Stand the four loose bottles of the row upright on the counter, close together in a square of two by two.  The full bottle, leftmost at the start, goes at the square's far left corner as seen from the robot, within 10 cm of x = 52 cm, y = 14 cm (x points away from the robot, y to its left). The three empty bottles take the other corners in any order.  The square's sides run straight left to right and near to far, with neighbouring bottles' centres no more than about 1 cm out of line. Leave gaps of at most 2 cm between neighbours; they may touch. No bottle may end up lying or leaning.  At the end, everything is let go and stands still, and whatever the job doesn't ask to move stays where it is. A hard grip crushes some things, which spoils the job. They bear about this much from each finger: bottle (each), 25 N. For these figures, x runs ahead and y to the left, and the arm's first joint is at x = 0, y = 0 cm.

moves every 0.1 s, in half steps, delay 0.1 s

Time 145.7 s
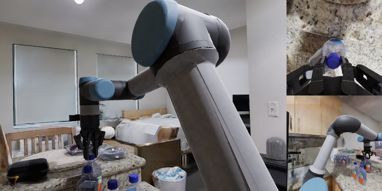C499 R448556441501600500565500576029

R620496488500518502500
R649496451502532502500
R665496419502542500500
R651504381502544500500
R634512355502540500500
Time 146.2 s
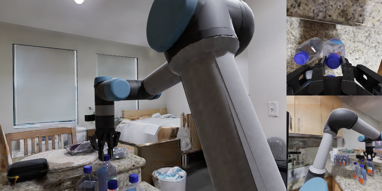C499 R465556437500600499573500568029

R601520365502530500500
R574528384502518500500
R548528421502510500500
R528528451
R515520474
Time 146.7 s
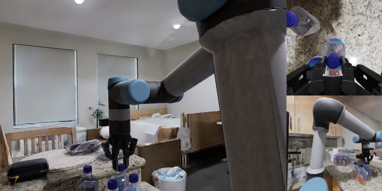C499 R480559418500600499582500557029

R507514489
R503502494502500500525
R502496498500500500525
R500494498500500500525
R500496498500500500525
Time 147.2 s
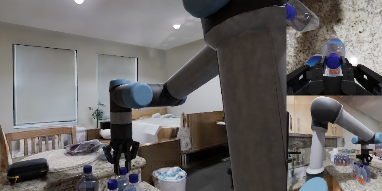C499 R481561416500600500582500557037

R500494500500500500510
R500494500
R500494502
R500494502
R500496502
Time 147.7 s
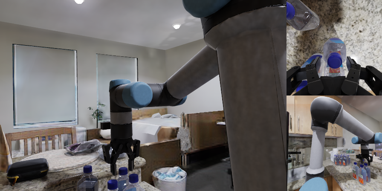C499 R481561416501600499582500557054

R500496502
hold
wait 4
R500482500
R500464500
R488442503500508500500
